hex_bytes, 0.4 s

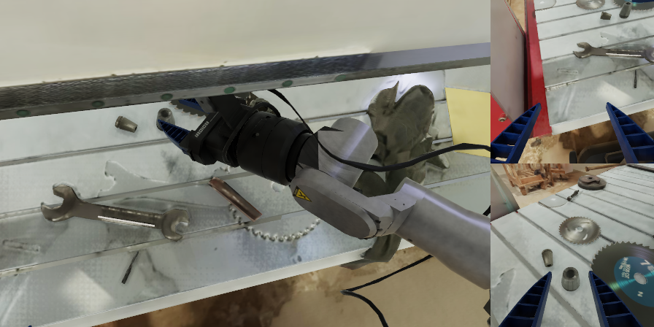R -26 539 306, -73 47 49, 56 0 83, 49. L -223 518 -30, 0 60 80, 100 0 -1, 89. Camera 603, 16 91 38, 99 -17 0

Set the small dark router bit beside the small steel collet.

8008008008008008008207FF8F88A9747855882C4E
